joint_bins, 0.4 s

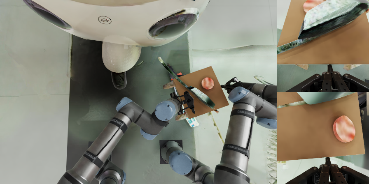R joints -122 -95 -106 -68 120 215, 429 -519 364, 28 42 -86, 85 30 42, 1. L joints -126 -94 -114 -38 74 30, 340 -258 361, 16 -46 -87, -94 -33 1, 0. Camera 299 -2 1206, 12 -2 -99, -1 -100 2

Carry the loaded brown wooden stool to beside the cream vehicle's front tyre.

136 137 117 134 128 137 0 136 139 117 125 125 135 0
